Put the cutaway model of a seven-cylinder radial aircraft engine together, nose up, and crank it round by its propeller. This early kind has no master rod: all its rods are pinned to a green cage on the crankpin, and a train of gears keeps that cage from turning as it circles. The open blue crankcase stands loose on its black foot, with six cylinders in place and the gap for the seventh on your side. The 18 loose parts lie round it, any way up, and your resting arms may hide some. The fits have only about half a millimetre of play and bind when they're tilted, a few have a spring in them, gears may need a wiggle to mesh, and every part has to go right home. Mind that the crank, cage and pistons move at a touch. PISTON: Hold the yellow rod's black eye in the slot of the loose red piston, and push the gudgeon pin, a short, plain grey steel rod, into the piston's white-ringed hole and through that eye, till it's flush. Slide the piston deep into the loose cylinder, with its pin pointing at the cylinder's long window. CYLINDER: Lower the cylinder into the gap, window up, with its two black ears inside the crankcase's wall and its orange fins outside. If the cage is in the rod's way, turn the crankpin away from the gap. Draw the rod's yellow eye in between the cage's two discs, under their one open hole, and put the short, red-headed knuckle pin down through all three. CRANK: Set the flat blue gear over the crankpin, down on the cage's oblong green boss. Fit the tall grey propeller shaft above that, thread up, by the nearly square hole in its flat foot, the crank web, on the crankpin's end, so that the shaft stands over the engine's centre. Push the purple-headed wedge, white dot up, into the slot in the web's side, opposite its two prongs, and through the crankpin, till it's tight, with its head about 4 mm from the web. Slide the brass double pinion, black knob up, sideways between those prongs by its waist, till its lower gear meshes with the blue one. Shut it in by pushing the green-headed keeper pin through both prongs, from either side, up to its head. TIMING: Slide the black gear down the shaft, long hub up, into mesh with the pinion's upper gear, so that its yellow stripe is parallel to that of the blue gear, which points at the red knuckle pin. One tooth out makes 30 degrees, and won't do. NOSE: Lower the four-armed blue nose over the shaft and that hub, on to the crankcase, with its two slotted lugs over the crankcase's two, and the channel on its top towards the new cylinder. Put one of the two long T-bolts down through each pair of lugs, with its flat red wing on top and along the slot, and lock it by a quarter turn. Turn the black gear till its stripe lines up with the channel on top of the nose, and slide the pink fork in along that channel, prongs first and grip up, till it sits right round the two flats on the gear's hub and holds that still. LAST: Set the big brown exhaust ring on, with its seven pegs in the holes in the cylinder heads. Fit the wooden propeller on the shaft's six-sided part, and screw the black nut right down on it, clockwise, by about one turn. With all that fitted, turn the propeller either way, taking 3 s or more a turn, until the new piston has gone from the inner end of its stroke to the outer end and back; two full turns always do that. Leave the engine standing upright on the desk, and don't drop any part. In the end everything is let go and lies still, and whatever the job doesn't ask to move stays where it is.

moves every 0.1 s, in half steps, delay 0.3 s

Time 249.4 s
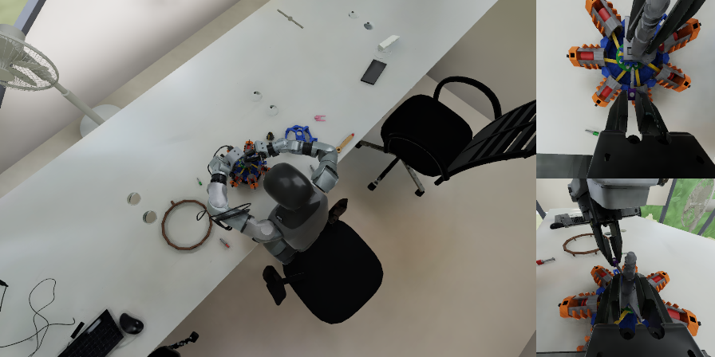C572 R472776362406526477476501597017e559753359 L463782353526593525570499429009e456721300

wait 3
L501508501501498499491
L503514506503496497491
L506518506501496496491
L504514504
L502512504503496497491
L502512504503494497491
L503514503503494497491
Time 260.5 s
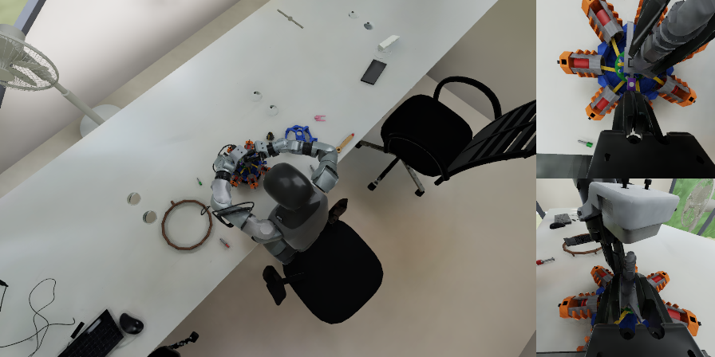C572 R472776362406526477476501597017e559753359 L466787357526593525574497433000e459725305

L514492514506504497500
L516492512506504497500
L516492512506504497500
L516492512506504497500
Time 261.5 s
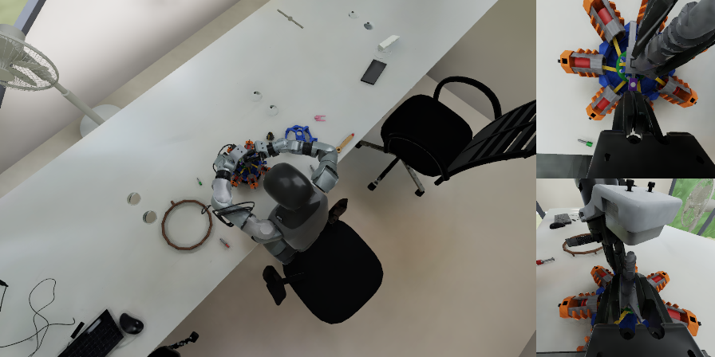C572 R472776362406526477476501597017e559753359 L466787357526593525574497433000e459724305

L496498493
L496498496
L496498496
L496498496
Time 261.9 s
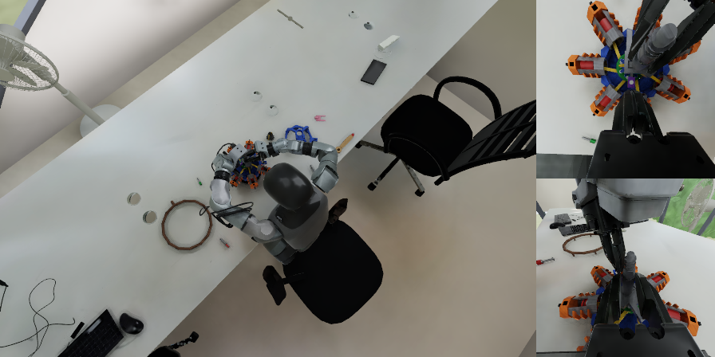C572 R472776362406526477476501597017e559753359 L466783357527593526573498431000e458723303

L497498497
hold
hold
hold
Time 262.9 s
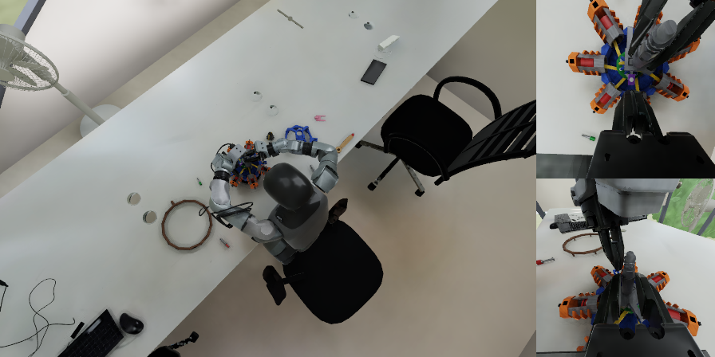C572 R472776362406526477476501597024e559753359 L465781356526593525573498432000e458722303

R500500500500500500505
hold
hold
hold
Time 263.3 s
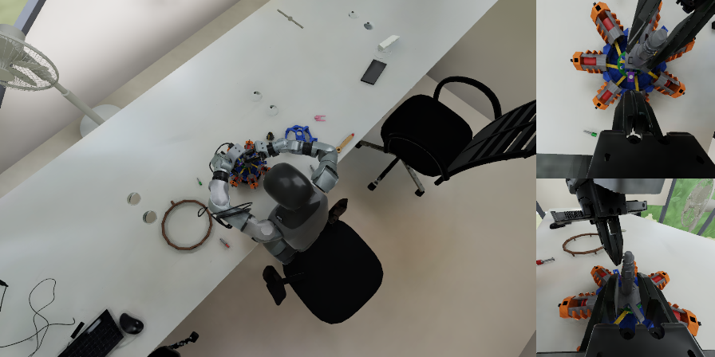C572 R472776362406526477476501597027e559753359 L465780355526593525573497432000e458720302

hold
R507498501
R513496504
R516494504
R514490502
R513490501
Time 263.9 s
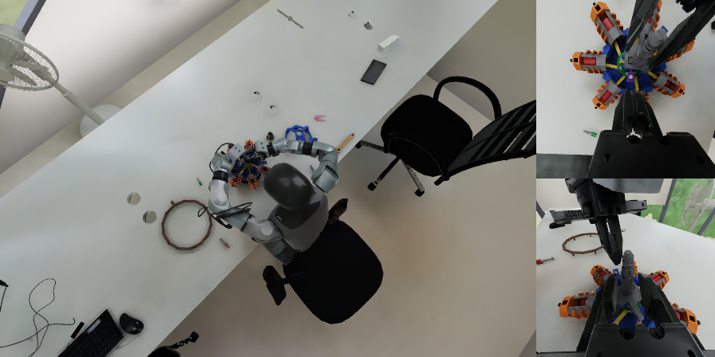C572 R473776363406527478477500597027e560753359 L465780355526593525573497432000e458720302

R513490501
R510492501
R510492501
R507492501
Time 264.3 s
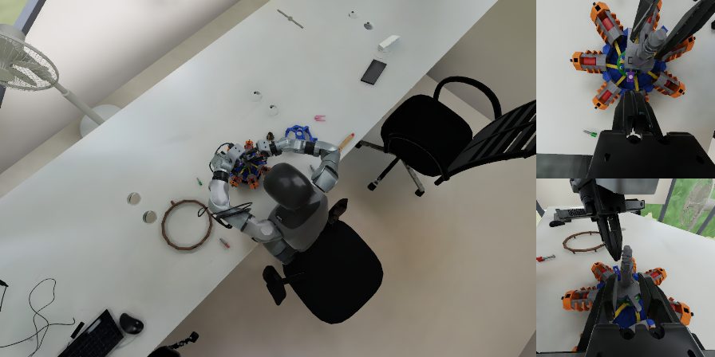C572 R475776363406527478477500597027e562752359 L465780355526593525573497432000e458720302

R510492501
R508494500
R510494501
R509494503
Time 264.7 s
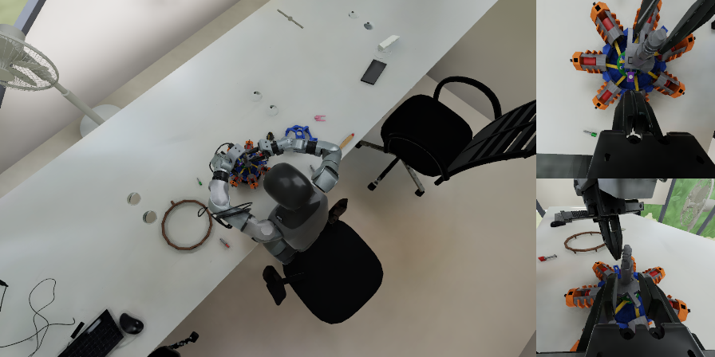C572 R477775363406527477477500597027e564751359 L465780355526593525573497432000e458720302

R509492503
R509492503
R510494501
R510494501
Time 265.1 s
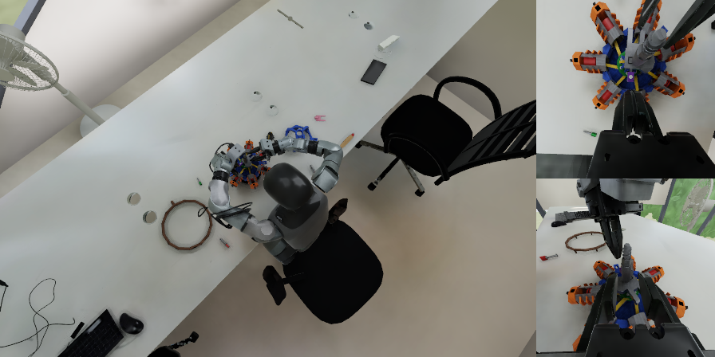C572 R478775364406527477477500597027e565751359 L465780355526593525573497432000e458720302

R510494501
R507494501
R503494500
R500496500
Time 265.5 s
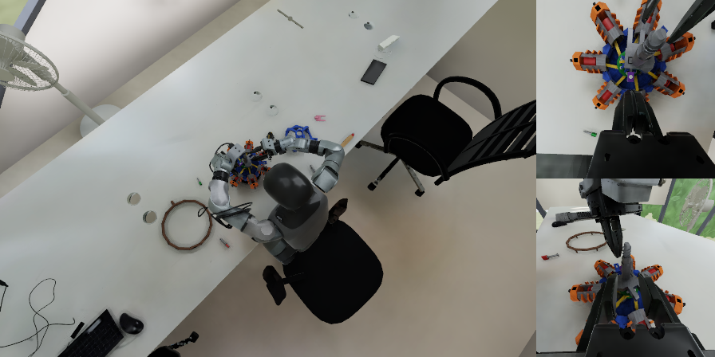C572 R480774364406527477477500597027e566750359 L465780355526593525573497432000e458720302

hold
hold
hold
hold
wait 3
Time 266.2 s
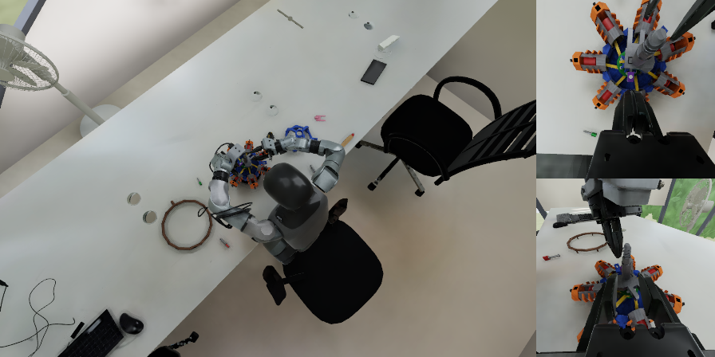C572 R480774364406526477476500597027e567750359 L465780355527593525573497432000e458720302

hold
R524496507501500493500 L481494488508498494500
R544494512503500489500 L464488474515494490500
R561490514504498484500 L451484464522492485500
R561486514504498484500 L455482466524494484500
R580484521505500480500 L442478459531492479500
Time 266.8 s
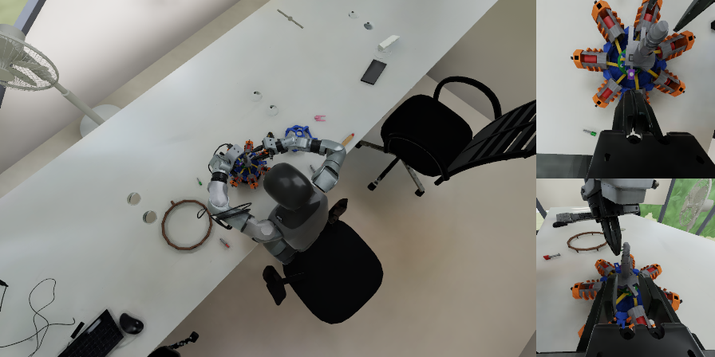C572 R484773366407530478477500597027e569747359 L461779353528591529576497435000e456721298

R591482523505500477500 L432472452535492478500
R584480522505500480500 L431472454536492479500
R566476521504498487500e526444484 L435470461534492482500
R560480521505498489500e519452483 L441472466531492482500
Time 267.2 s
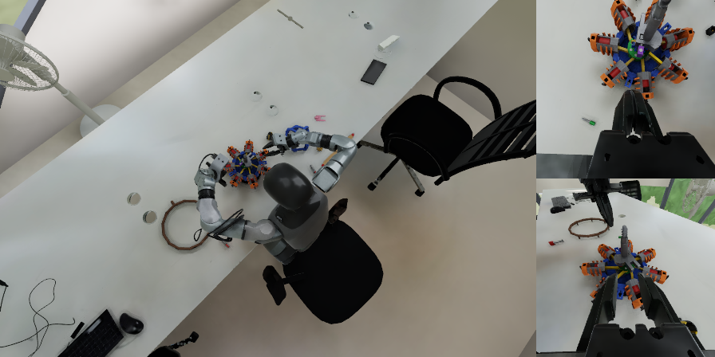C572 R499773370413544479477500597027e577736358 L450776344536581546581497441000e451722284

R566482527507500487500 L444470469529492484500e499532472
R570484531510502484500 L466478484521496490500
R569482532508502486500 L480480498513498498500
R573482536510500487500 L493486504
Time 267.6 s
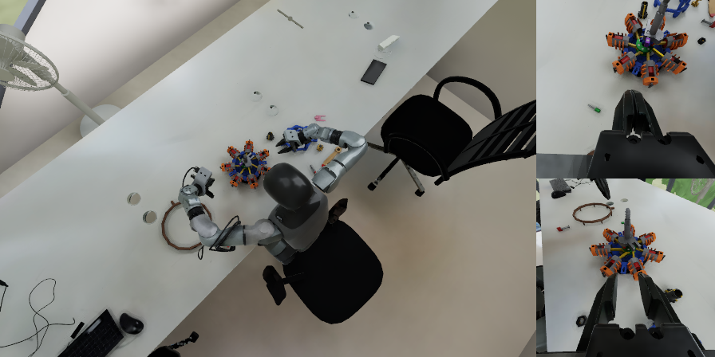C572 R513771372418554478476502597027e582725355 L440774336542568560583497445000e449726275

R575478544514500488500 L499496501
R593486550518500481500
R617506551518500470500
R633532549513502466500
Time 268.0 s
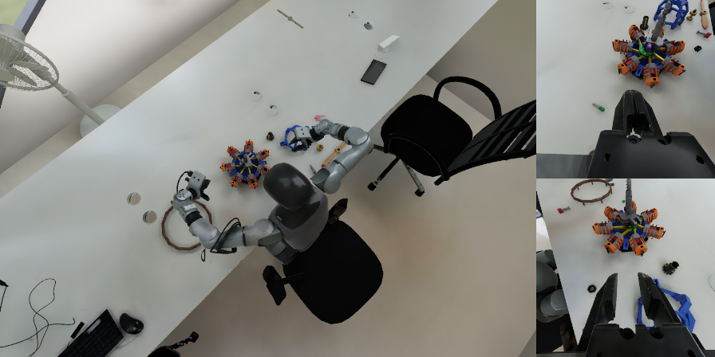C572 R527770375425562479476503597027e583716352 L437771336542564564584499446000e449728274

R637546548512502464500
R623560537506504467500
R609568524504506470500
R594576512499506475500
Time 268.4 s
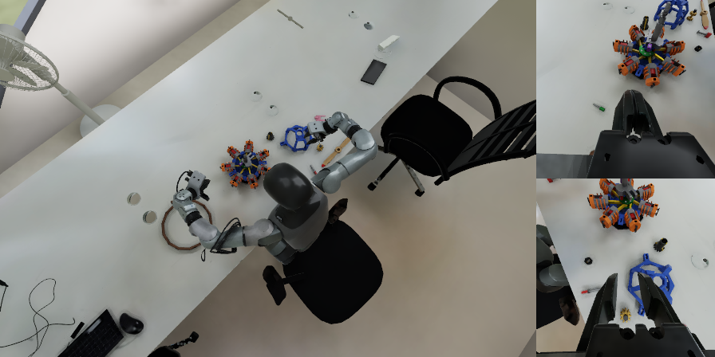C572 R545772383436575485474498597027e587720349 L437771336542564564584499446000e449728274

R588580506498506476500
R578576505498504476500
R576570504498504476500
R557548499497504480500
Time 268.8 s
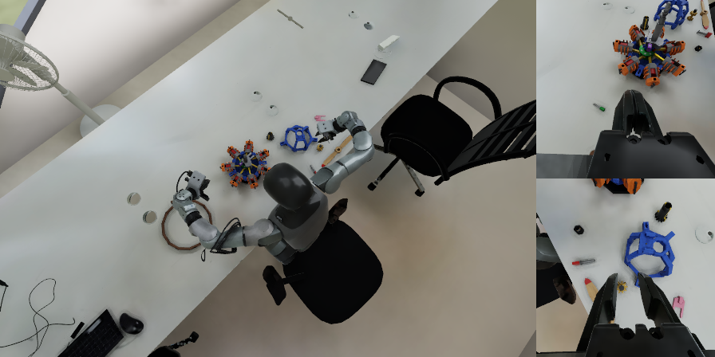C572 R558782388443581489475496597027e586727350 L437771336542564564584499446000e449728274

R541528495497504486500
R525512494496502490500
R518508495497502494500
R515508495497502494500
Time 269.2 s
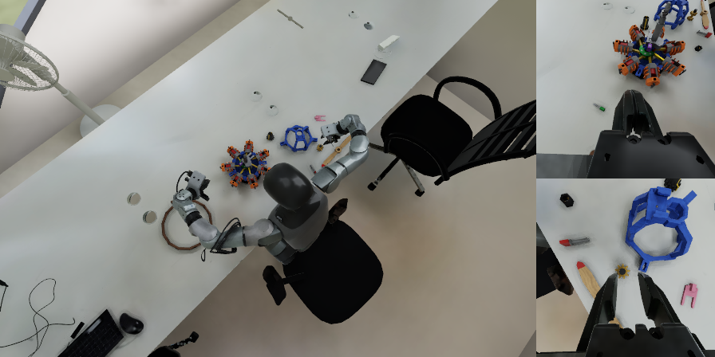C572 R565790389449585489476497597027e585734351 L437771336542564564584499446000e449728274

R515506495497502494500
R511504497
R508502500
R504502498
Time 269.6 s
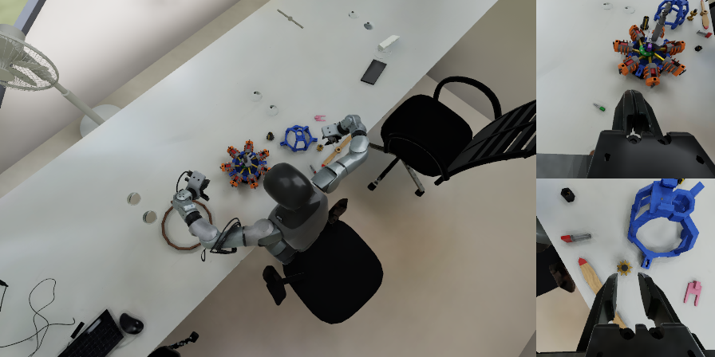C572 R566791388450586489475499597027e585735351 L437771336542564564584499446000e449728274

hold
hold
hold
hold
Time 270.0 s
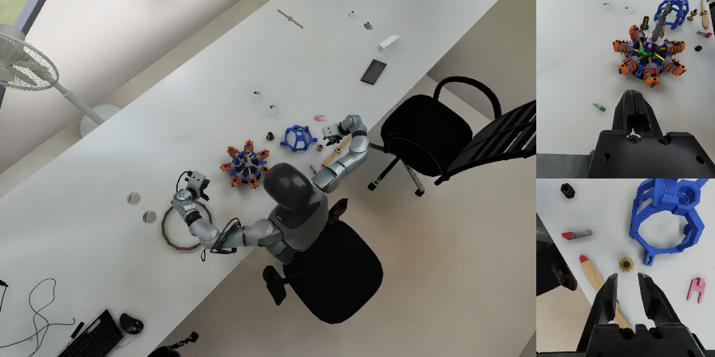C572 R567791388452587488476500597027e585735351 L437771336542564564584499446000e449728274

R494506500
R493512499
R490516499
R491516497
R491514497
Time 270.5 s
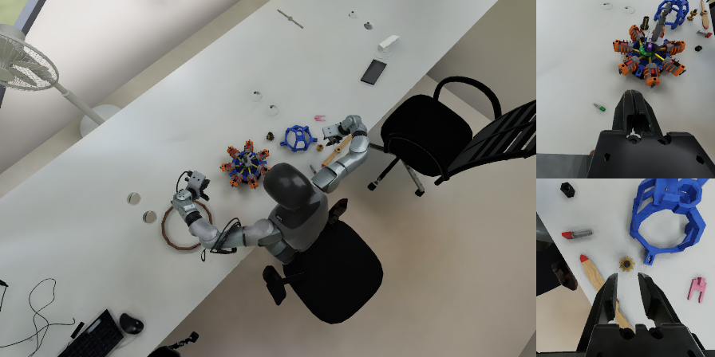C572 R567792388452587489476499597027e585735351 L437771336542564564584499446000e449728274

R494510497
R493510499500502503500
R493510499
R493510499
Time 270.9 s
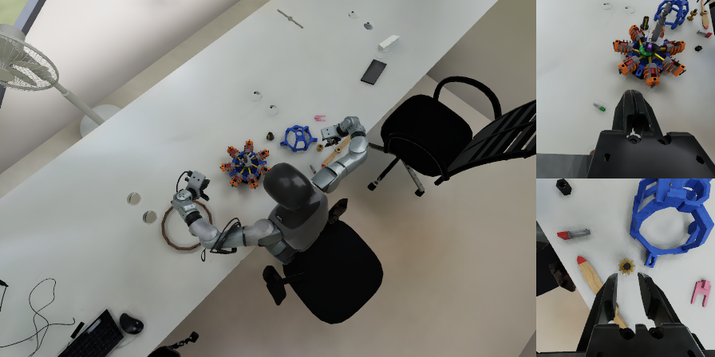C572 R566794388452587488476500597027e584736351 L437771336542564564584499446000e449728274

R493510499
R493510499
R493510499
R493508499
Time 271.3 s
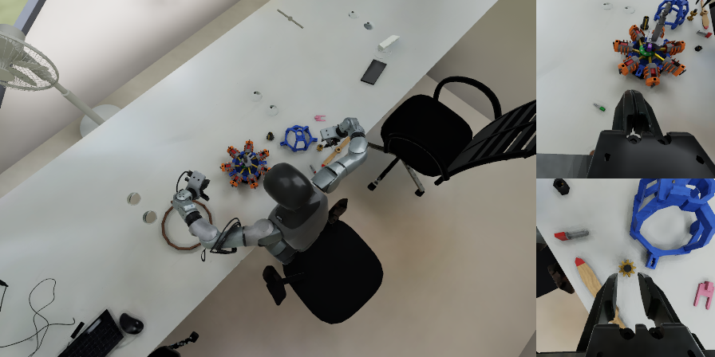C572 R565795388451587489477499597027e584737351 L437771336542564564584499446000e449728274

R493508499
R493508499
R493510499
R493510499
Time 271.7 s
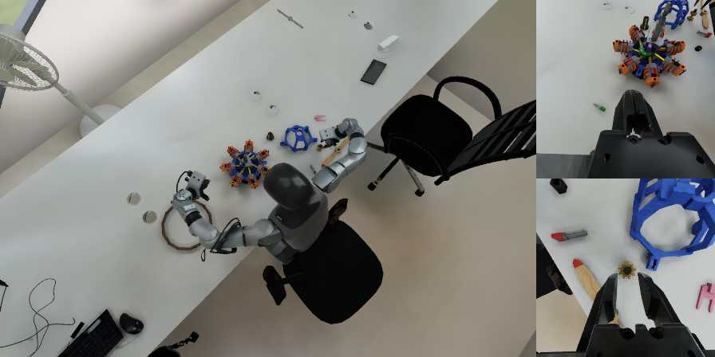C572 R565797388451587489477499597027e584738351 L437771336542564564584499446000e449728274

R493510499
R493508499
R494508500
R496504499
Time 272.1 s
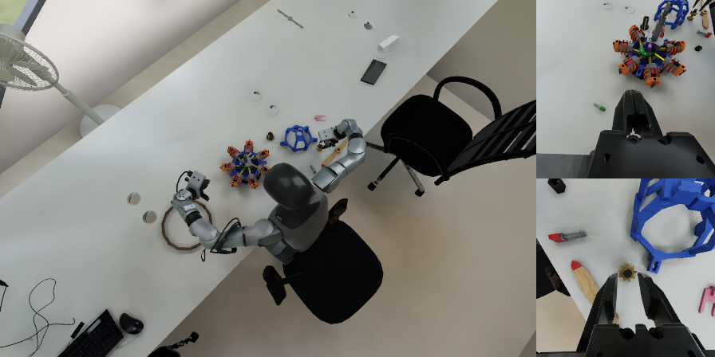C572 R564798387451586489477499597027e584738351 L437771336542564564584499446000e449728274

R497502500e499494504
hold
hold
hold
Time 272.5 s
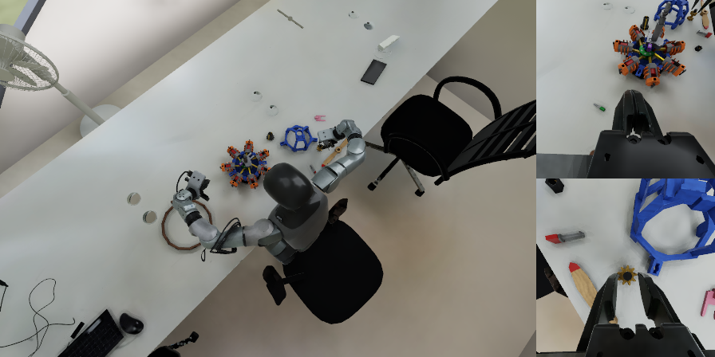C572 R563799387452587489477500597027e583739352 L437771336542564564584499446000e449728274

hold
hold
R500500500501500499483
R500500500501500499483
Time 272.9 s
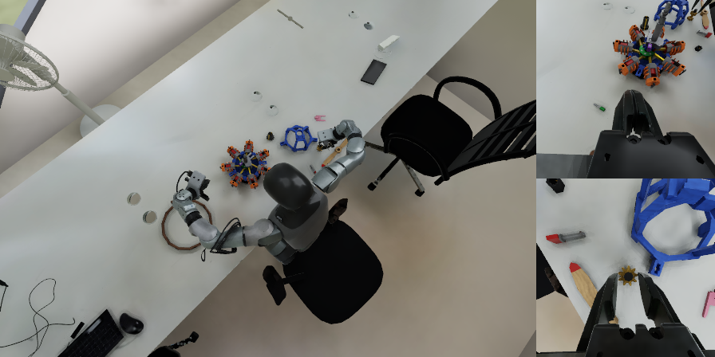C572 R563799387451586488476500597027e583738352 L437771336542564564584499446000e449728274

R500500497499500499489
hold
hold
hold
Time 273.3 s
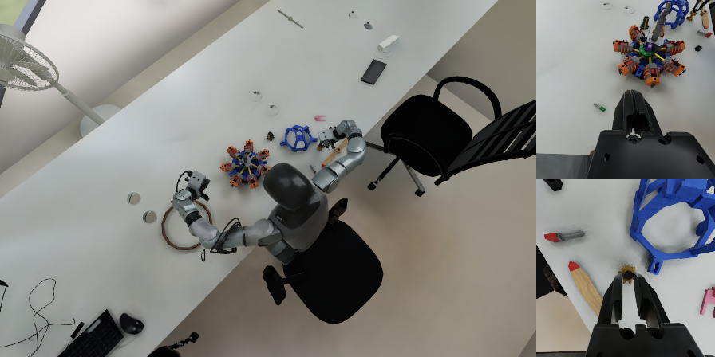C572 R563799387451587490477499597013e583738352 L437771336542564564584499446000e449728274

R500500500500500500488
R500500500500500500488
R500500500500500500488
hold
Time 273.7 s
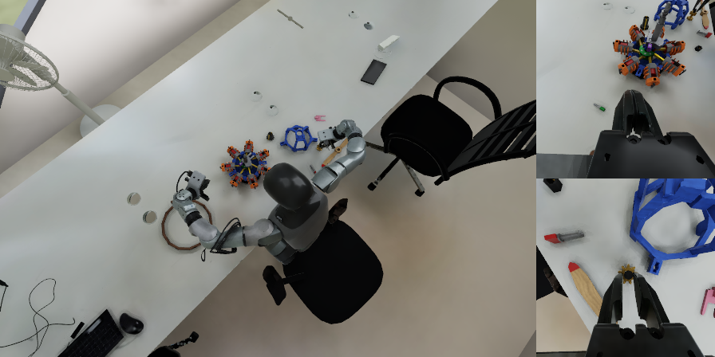C572 R563799387451587489477499597012e583737352 L437771336542564564584499446000e449728274

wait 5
R497474500 L517500511506502494500
R496448499 L536498523511506491500
R479430499499498507490 L552498536515508487500
R456424502498496514490 L562496542518510484500
R443426501495496517490 L573496548522512482500
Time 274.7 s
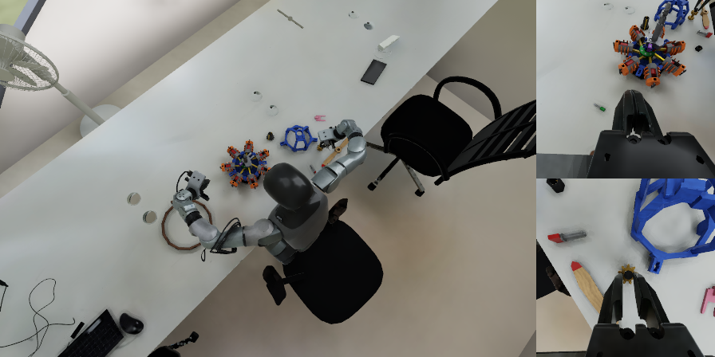C572 R565796386454588488477501597012e584734352 L439771337543563565584499445000e449729274

R446426498495496514490 L580496552525514480500
R440430496495496517490 L585494556526514478500
R436430497493494519490 L585492556526514478500
R415430496492490523490 L569490546524510481514
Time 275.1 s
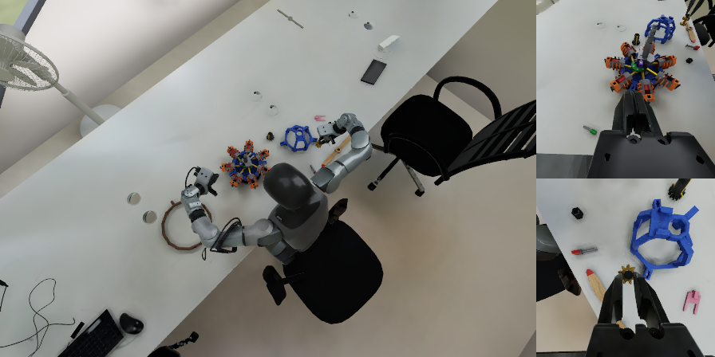C572 R558783386449585484474503597012e584724352 L450771344553551568579499439000e450732276

R402430492489486523490 L556490537519508485507e508536518
R402446490491482519490 L535492525512504490514e506528511
R413462486489482514490 L523494516508504494508
R427486483490480504490 L529494519510506493517
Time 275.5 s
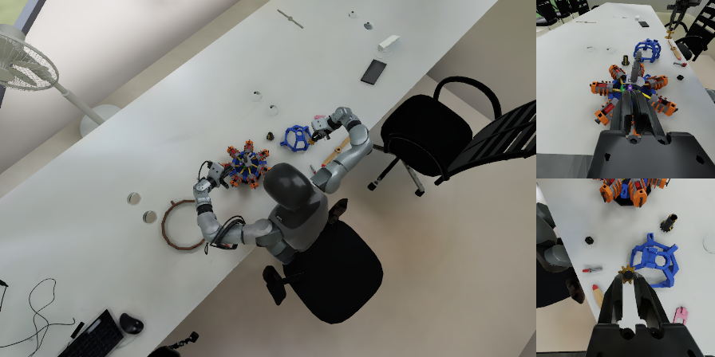C572 R545772385442578476468505595012e582719354 L463771353562535570575498434009e450737280

R434496482489480500490 L542498526512508490511
R427504483494476497490 L530498521510504493506
R422508483496472496490 L512498511506500497500
R409516482501466493490
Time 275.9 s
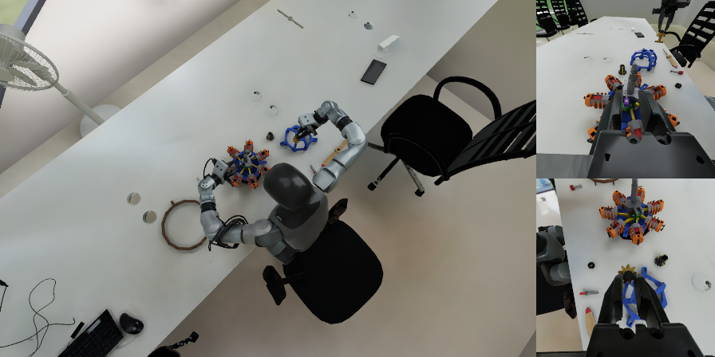C572 R529765383438571465455505589012e578724358 L469770356568528568571499430026e451740282

R403522485507464490490
R395532488517464485490
R391538490524464484490
R402542492526468484490
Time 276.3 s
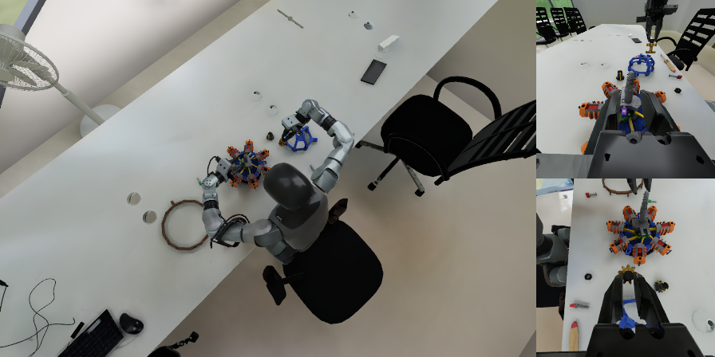C572 R511766379447570452437506577012e566732364 L470769358568526569571500430026e452742283

R418544496528474485490
R432540499527478487490e418488499
R433534497527480489490e421484493
R458520501520488494490
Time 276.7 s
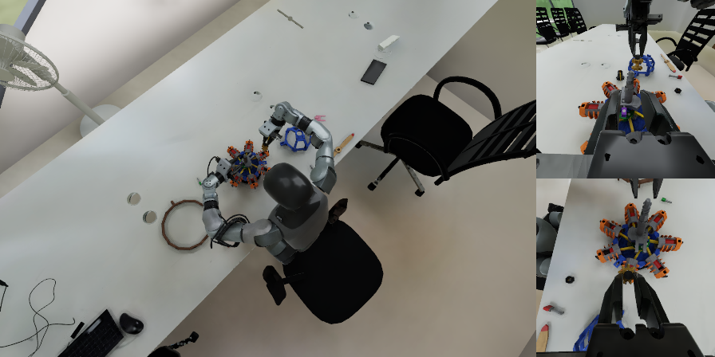C572 R493773376464580452423503564012e548735368 L470770358568526569571500430026e452742283

R477510498510494498490
R492496506506498503490
R489490500
R489488500504498504490
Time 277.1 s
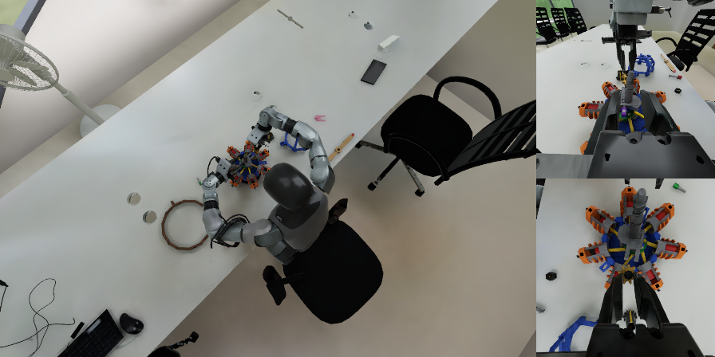C572 R487779376472587458419502558012e538734368 L471770358568526569571500430026e452742283

R487488499503496506490
R490488499
R492492500
R494494500
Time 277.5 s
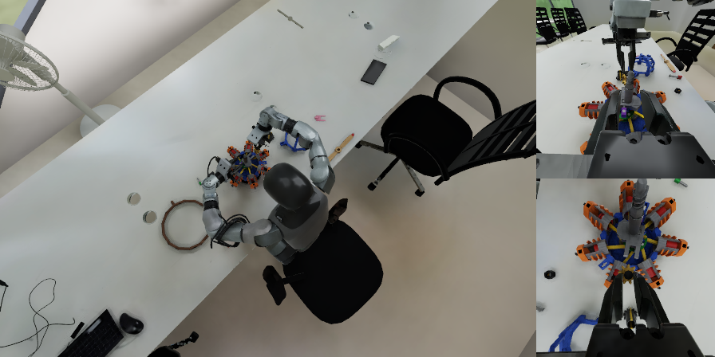C572 R486778376472587459419501558012e538734368 L471770358568526569571500430026e452742283

hold
hold
hold
hold
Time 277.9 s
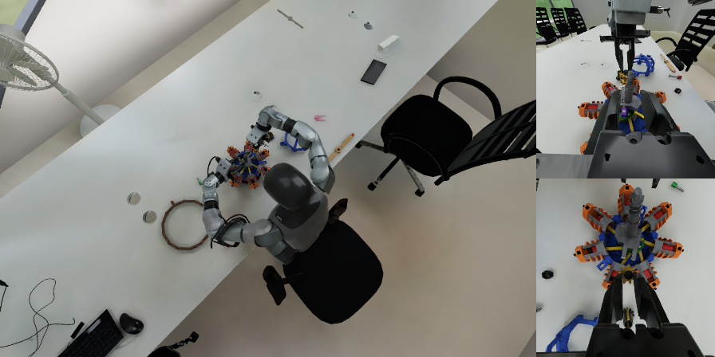C572 R485777376471587459418499557012e537734368 L471770358568526569571500430026e452742284

L506504508
L513508515
L513510518500502500500
L509510514
L504506510
L504504507
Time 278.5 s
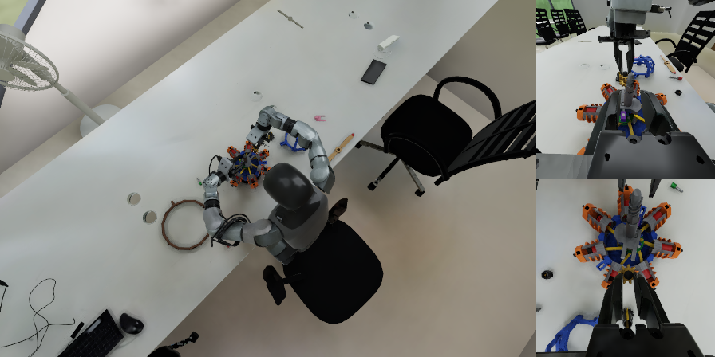C572 R485777376471587459418499557012e537734367 L473770360568525569571499430026e452743285

L507504507
L509504508
L509504508
L507504510
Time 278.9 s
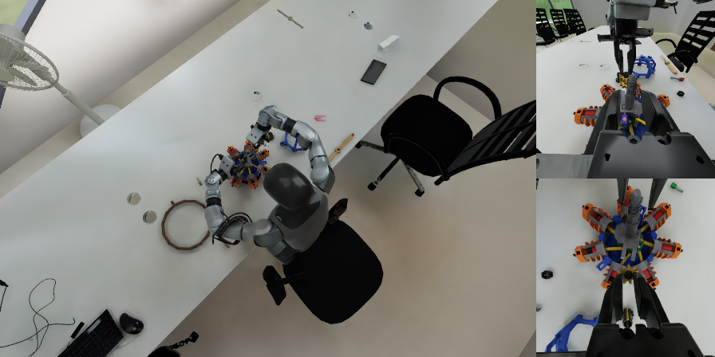C572 R485777376471587459418499557012e537734367 L474771361569524569571499429026e453744287

L504502507
hold
hold
hold
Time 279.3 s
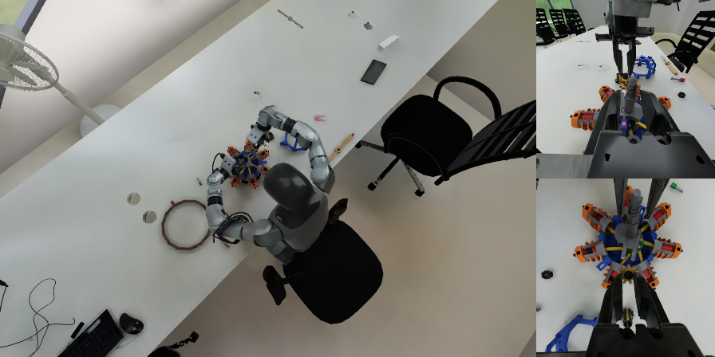C572 R485777376471587459418499557012e537734367 L475772363569524569571499429026e453744288

L500500500499502501474
L500500500499500501474
L500500500499500501487
L500500497499500501488
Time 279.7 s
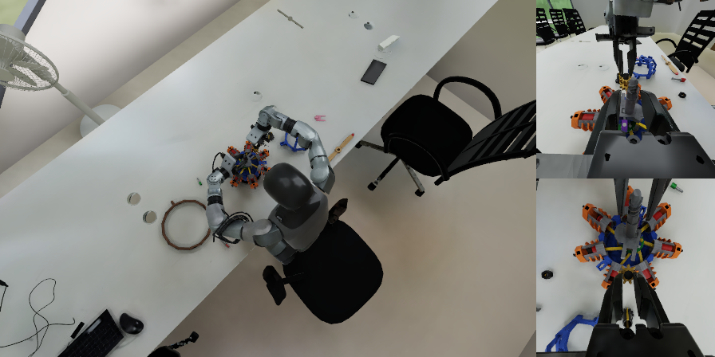C572 R485777376471587459418499557012e537734367 L475772363568525569571500429014e454744288

L496502499499498501488
L496502499500498500488
L496502499
L496502499
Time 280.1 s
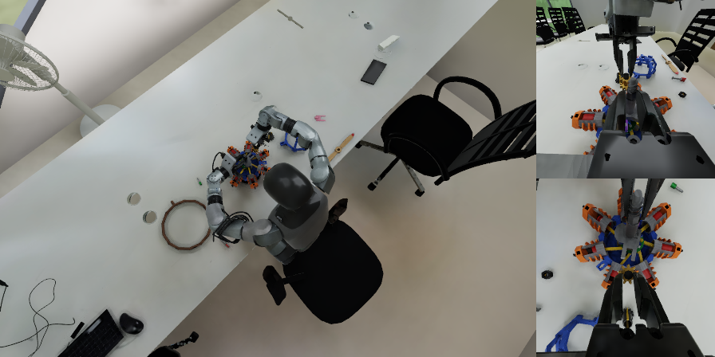C572 R485777376471587459418499557013e537734367 L475772363568525568571500429013e454744289

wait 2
R500504500
R500506497
R500510497
R501512496
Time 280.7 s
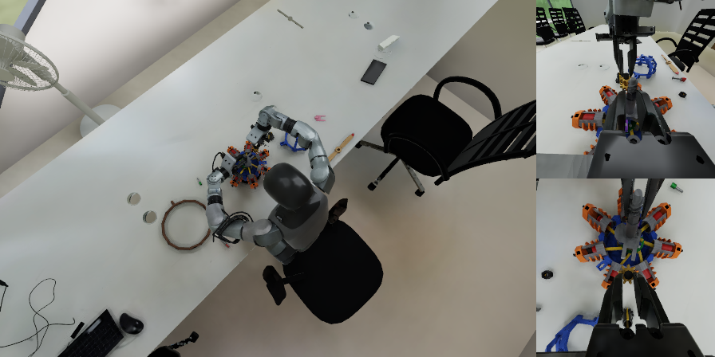C572 R485777376471587459418499557013e537734367 L475772363568525569571500429013e453744288

R503512497500502497490
R501512496e499492501
R503514497e499490501
R503514494
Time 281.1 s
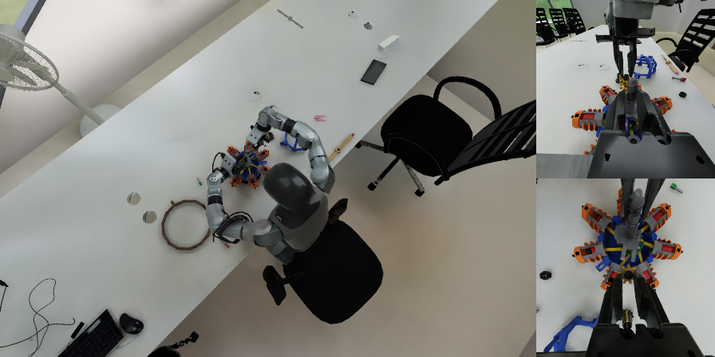C572 R485778376470586459418499557012e537734367 L475772363568525569571500429013e453744288

R504514496
R501510499
R501506499
R504506498
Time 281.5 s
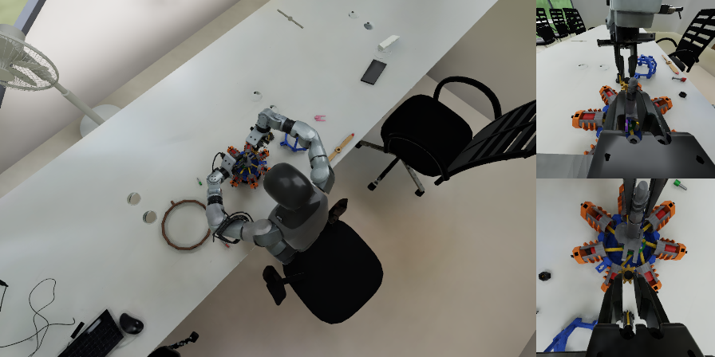C572 R485780375471587460418499557012e537733368 L475772363568525569571500430013e453744288

R504506498
R504506498
R504506498
R501504499
hold
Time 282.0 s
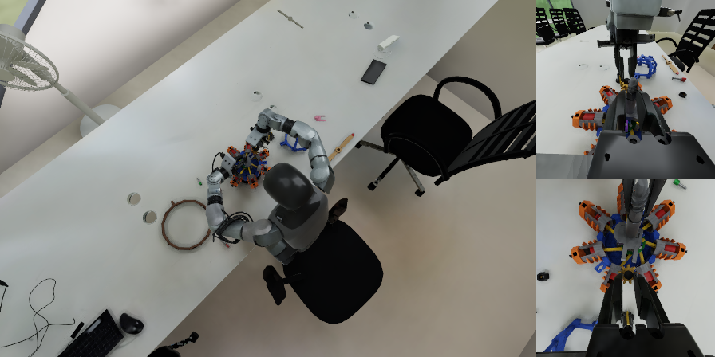C572 R485780375471587460418499557013e537733368 L475772363568525569571500430013e453744288

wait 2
R499500499
R497500497
R494500494
R494500492
R493500490
R493500493
